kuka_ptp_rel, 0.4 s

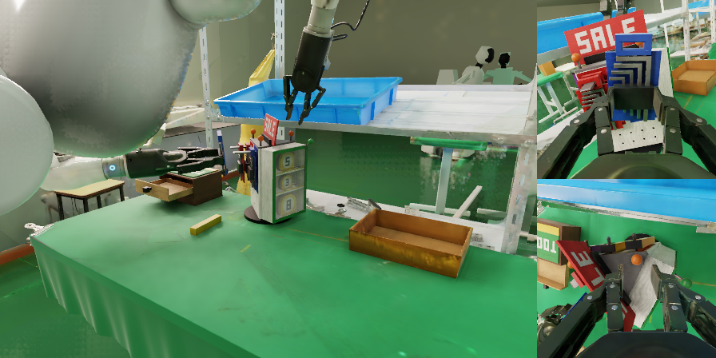R joints 152 -74 -126 52 -37 -72 110, 498 -66 295, 17 33 -93, 10 -94 -31, 33. L joints -17 43 37 -66 -6 68 83, 338 85 199, 66 -75 6, -72 -65 -23, 46. Camera -435 -534 422, 82 49 -28, 51 -86 0

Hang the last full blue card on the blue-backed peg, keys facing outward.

R: PTP_REL {A1 -0.09, A2 0.04, A3 0.35, A4 -0.09, A5 -0.33, A6 -0.11, A7 0.17}
R: GRIP(31.8)
L: PTP_REL {A1 0.50, A2 0.31, A3 1.85, A4 0.05, A5 -1.47, A6 -2.62, A7 -4.02}
L: GRIP(33.0)
